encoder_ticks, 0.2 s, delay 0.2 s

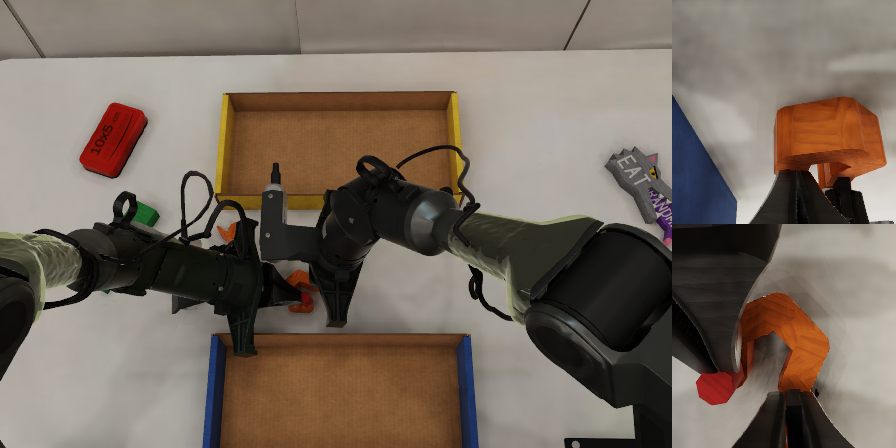R joints 46 121 -76 13 39 -55, 273 27 42, -1 25 -97, 100 2 0, 6. L joints -22 111 -39 -86 37 -36, 247 65 43, 3 -67 -74, 100 4 0, 0. Camera -9 -11 857, 40 2 -92, 0 -100 -2
2572,3421,1185,2197,2486,1422,6,1796,3310,1599,1074,2472,1635,0

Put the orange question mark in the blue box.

2572,3421,1186,2199,2486,1421,0,1796,3307,1596,1083,2472,1626,22
